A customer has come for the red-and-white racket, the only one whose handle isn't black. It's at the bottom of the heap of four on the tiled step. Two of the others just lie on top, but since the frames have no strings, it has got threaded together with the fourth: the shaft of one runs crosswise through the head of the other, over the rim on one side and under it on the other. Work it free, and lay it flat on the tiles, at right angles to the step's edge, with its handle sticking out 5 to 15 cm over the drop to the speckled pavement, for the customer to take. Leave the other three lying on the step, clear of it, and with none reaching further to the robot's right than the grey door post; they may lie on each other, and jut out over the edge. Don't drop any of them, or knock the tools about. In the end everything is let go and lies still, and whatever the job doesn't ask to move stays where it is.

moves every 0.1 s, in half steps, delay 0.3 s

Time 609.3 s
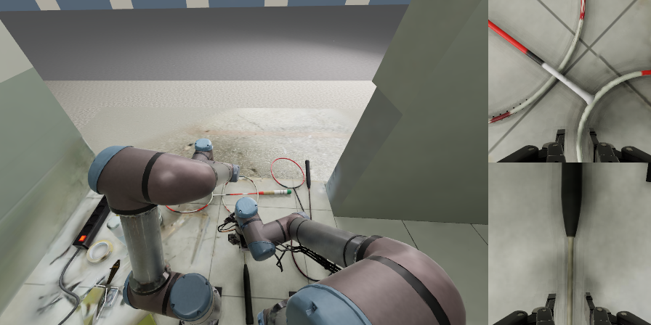C546 R507725340499600500400499493031 L460725419500600500425500434027

R500502500500500500493 L500504498500500500494
R501496496500500500493 L500504498500500502494
R501496496500500500493 L500504498500500502494
R503486496499500490493 L500492498
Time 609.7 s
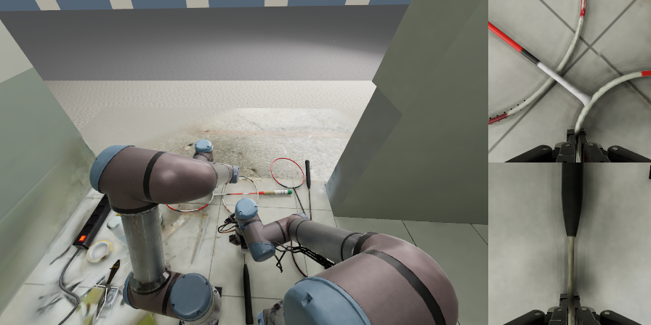C546 R507726341499600500400499493007 L460726419500600500425500434006

R503474496501500480493 L498478500
R502464498502500472493 L498466500
R502456500503500466493 L500456500
R502452502503500464493 L500450502
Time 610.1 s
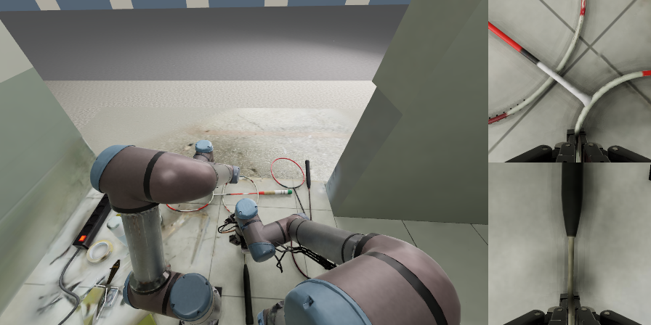C546 R507726340500600500400500493007 L460726419500600500424500434006

R502452502503500462493 L500448502
R502452502503500462493 L500448502
R502450502503500462493 L502446502502498498494
R502462502502500470493 L502458502
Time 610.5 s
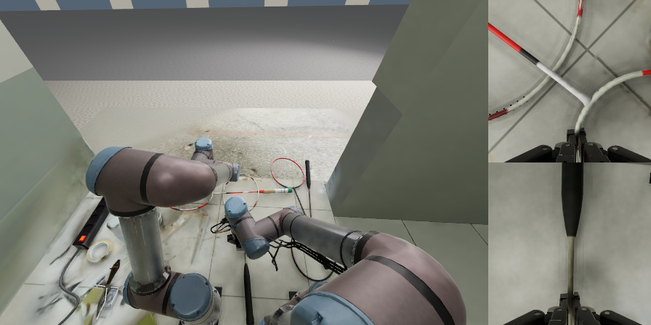C546 R507721340513599501401513493007 L460722418500600500424499434006

R502472502501500480493 L502470502
R500484500502500488493 L500480500
R500490500501500494493 L500488500
R500494500 L500494500
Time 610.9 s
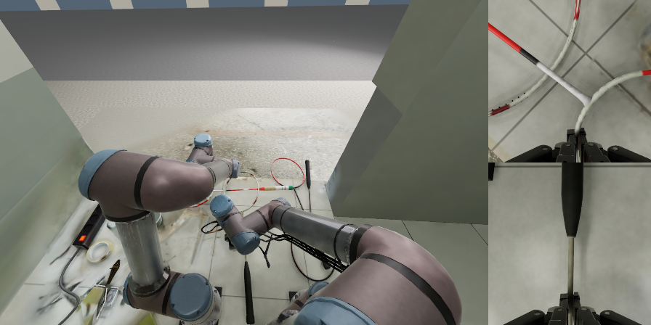C546 R508716340528596502404528493007 L460717419500600500425500434006

hold
hold
hold
hold
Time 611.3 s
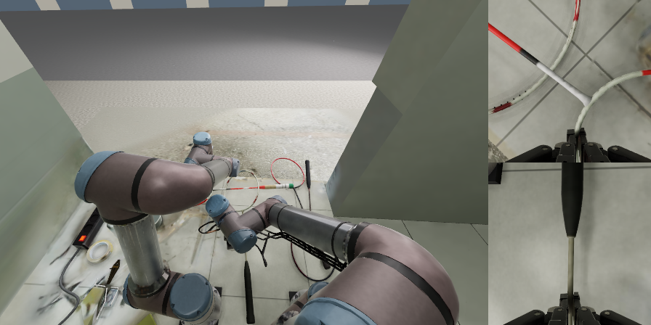C546 R508715340531595502405531493007 L460715419500600501425501434006

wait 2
R508494499500508498493 L500496500500502502494
R519488497503516496493 L500488498
R527482496503524496493 L499482496499504504494
R535480497503528496493 L501478496500506502494
R539484497502532498493 L501480496500506502494
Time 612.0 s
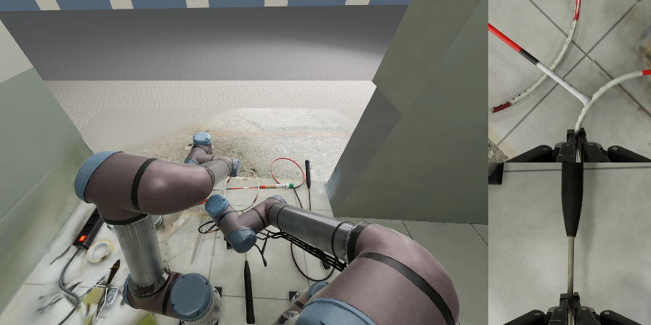C546 R508714340532595502405532494007 L460715419500600501425501434006

R543488498500534498493 L501486496500506502494
R545494498500536500493 L501490494500506500494
R547498497500536500493 L501494494500506500494
R549500499500538500493 L499496494500508500494
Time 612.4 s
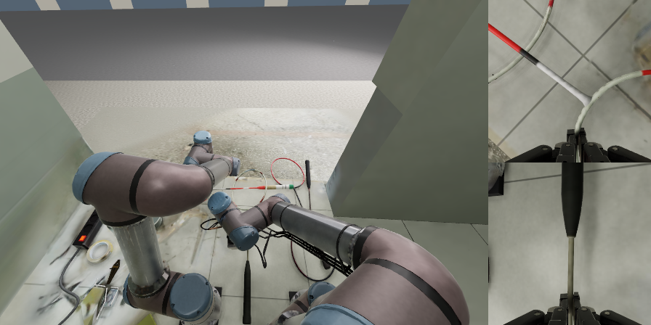C546 R511712340533594500406533503007 L460713418499600501424500435006

R548500501500536500493 L499498492500508500494
R548500503500536500493 L499498492500506500494
R548500503500536500493 L499498492500506500494
R544502504500532502493 L501494494
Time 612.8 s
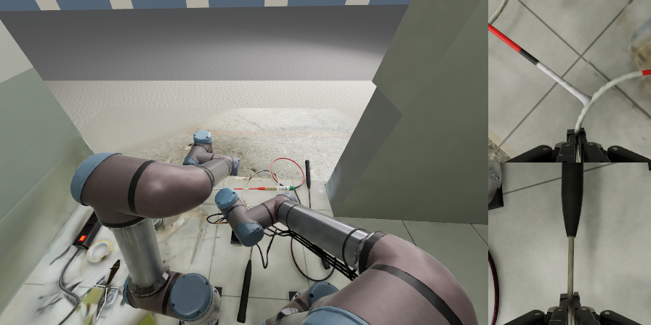C546 R517711340533594495407533519007 L460712418499600501422500437006

R540502504501530504493 L501490494500506500494
R530502502505522511493 L501480496
R522502503506516517493 L501470496
R514502502509510523493 L501462496
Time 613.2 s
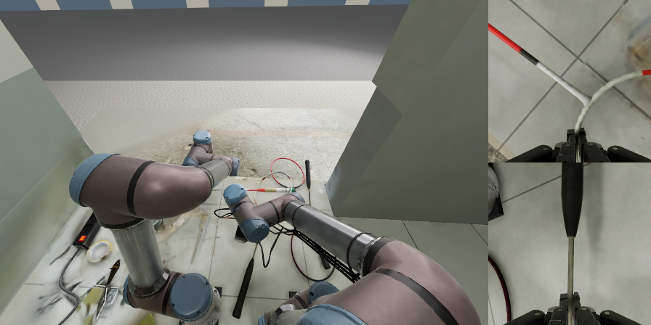C546 R523711340531594490411533532007 L460712417499600501421500439006

R508502501510508526493 L500456498
R506502501509504521493 L500462498
R504500501509504520493 L500464500
R502500500509502520493 L500466500
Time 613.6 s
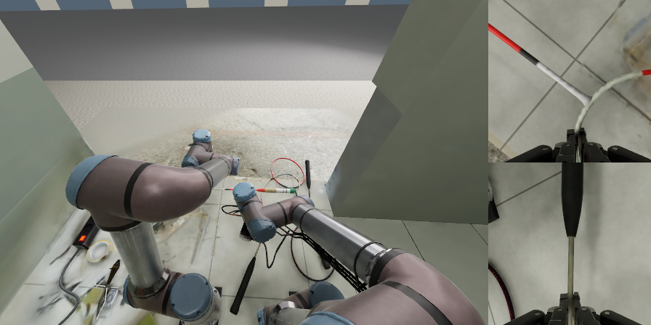C546 R526711341525596490412527539007 L460709417499600501420499440006

R502498500508502517493 L502468500
R502492500509502520493 L500462500
R504484501511504522493 L500458500
R504478503513504524493 L500454498
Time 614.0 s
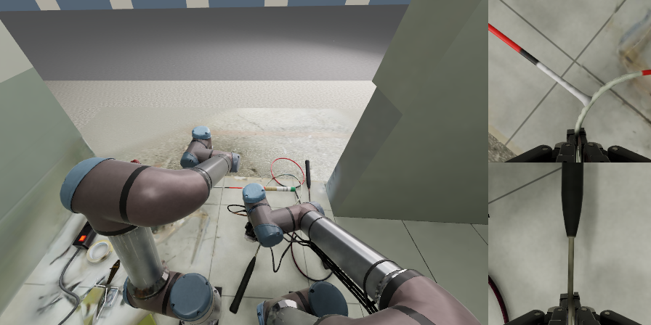C546 R526711341516599494411517542007 L460705416499600501420499440006

R504474503512504526493 L500452498
R504472503512504528493 L500452498
R504472503514504528493 L500450498
R502478500509504521493 L500462500
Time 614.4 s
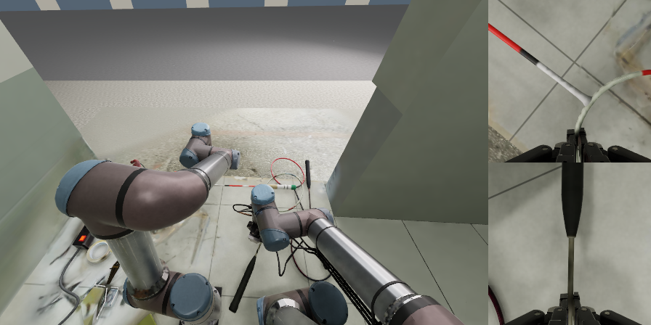C546 R526710341507600498410507543007 L460701417499600501420499440006

R502486498508502515493 L500472500
R500494498503502508493 L502482500
L500490500
L500494500
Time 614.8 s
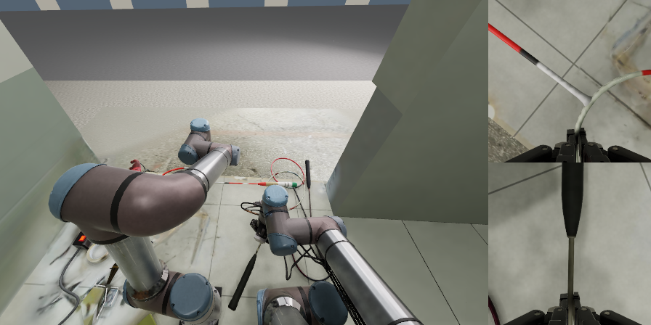C546 R527706342496600503411495545007 L460696416499600501420499440006

L500496500
hold
hold
hold
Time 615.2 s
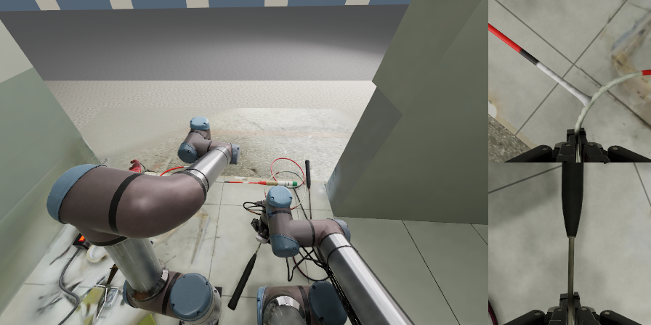C546 R527705342494600504411492545007 L460694416499600501420500440006

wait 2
R506502501500498500493
R524508503502494498493
R548518505502486498493
R572528504503480496493
R591538501501476496493
R602544496501472496493
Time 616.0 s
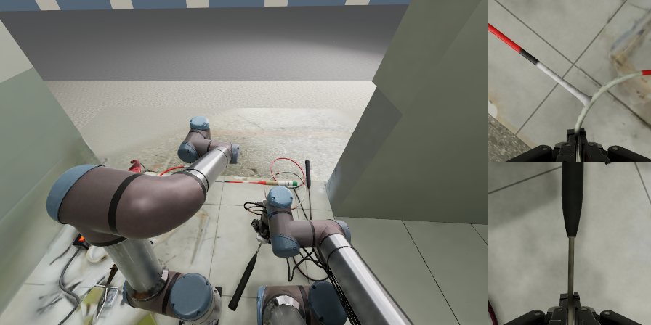C546 R528706342493600504411492545007 L460694416499600501420500440006

R600546492501472496493
R590542491501474496493
R570534490500480498493
R548522493500486498493
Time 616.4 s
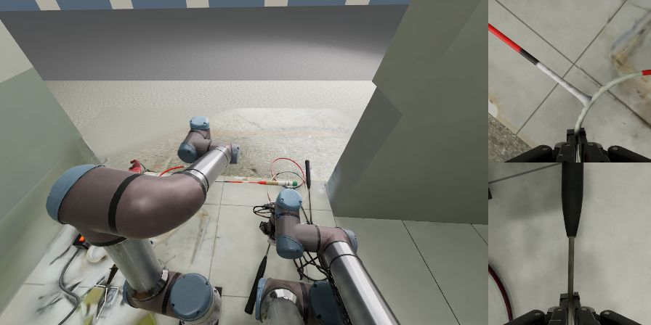C546 R537710342494600504407493536007 L460694417499600501420500440006

R529512496500492500493
R514506498
R508502501
hold
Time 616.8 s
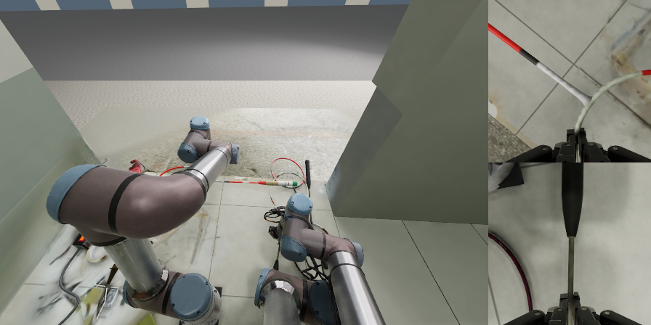C546 R546715341495600503404494528007 L460694416499600501420500440006

hold
hold
hold
hold
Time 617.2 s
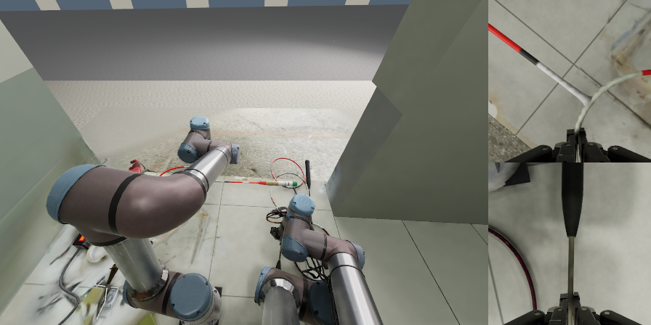C546 R548715340495600503404494526007 L460694416499600501420500440006

L502500498
L507502495500496500493
L514504490502492500493
L521506483502486500493
L530506476502478500493
L537510469502472500493
L544512462502464500493
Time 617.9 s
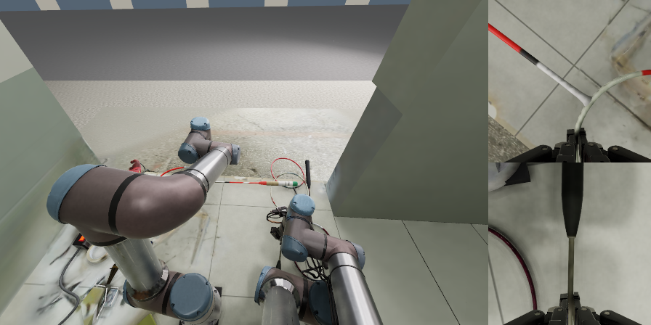C546 R548715341495600503404494526007 L461694416499600500420499439006

L551516455502458500493
L556518447502452500494
L559522440502448500493
L562524434502444498493
